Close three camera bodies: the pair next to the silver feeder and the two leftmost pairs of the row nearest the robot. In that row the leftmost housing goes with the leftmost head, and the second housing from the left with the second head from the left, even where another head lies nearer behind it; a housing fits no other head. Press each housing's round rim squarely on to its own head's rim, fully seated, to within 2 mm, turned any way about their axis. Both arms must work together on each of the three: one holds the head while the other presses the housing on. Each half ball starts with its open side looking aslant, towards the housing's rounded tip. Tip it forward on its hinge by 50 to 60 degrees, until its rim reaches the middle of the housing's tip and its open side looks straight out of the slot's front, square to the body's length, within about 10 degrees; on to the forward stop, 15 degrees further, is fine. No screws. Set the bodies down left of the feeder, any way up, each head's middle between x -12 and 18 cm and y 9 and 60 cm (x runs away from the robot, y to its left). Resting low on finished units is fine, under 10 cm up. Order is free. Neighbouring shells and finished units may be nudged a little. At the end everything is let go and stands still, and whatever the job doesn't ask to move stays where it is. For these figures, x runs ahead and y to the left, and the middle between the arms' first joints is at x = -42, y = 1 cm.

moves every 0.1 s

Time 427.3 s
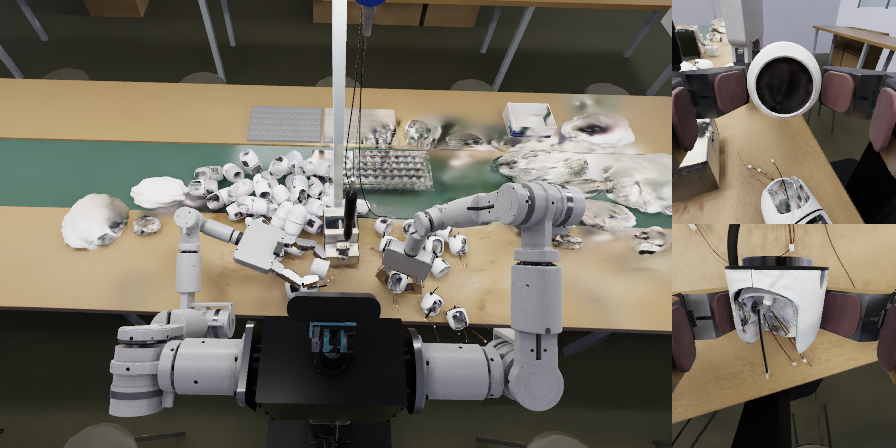C558 R565846396500600500590500457042e596666365 L494806394594520473472500404047e397804347

R500500500500500500467
R500500500500500500464
R500500500500500500466
R500500500500500500466
R500500500500500500466
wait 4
R500499500
R500497500
R500492500
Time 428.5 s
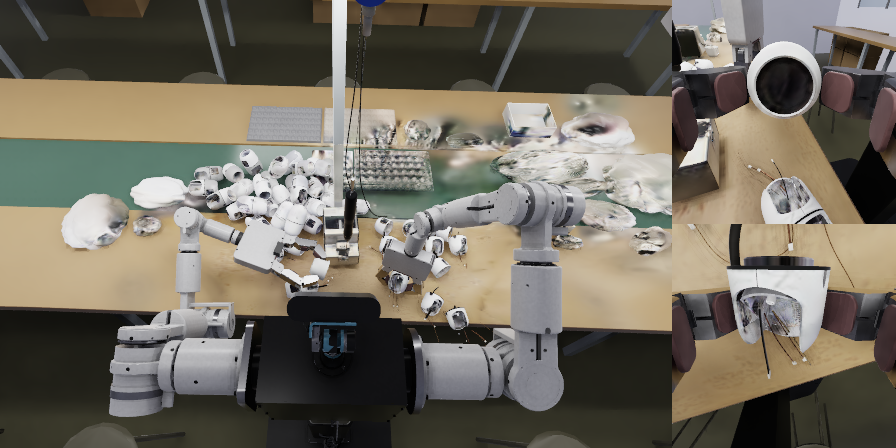C558 R565846396500600500590500457042e596665365 L494806394594520473472500404047e397804347

R500488499
R499480500501499500490
R498474501501498500490
R494469500502492501490
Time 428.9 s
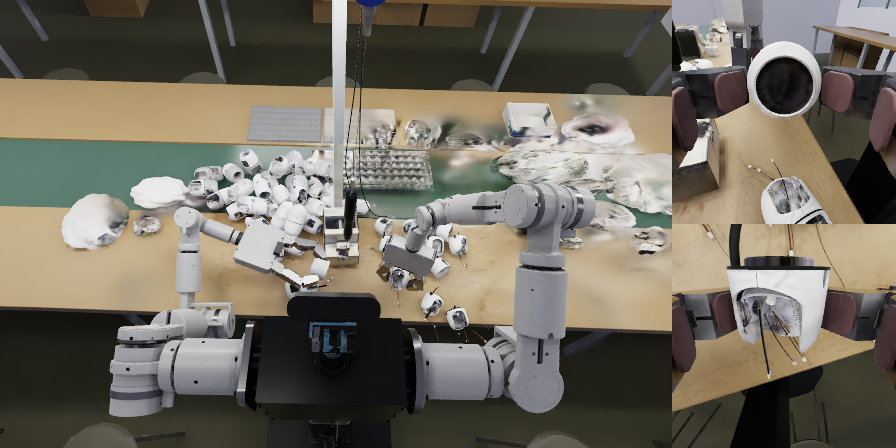C558 R564837396500600501592500460042e598660360 L494806394594520473472500404047e397804347

R491466499503485501490
R485466497504477502490
R480468497505470503490
R475476495505468503490
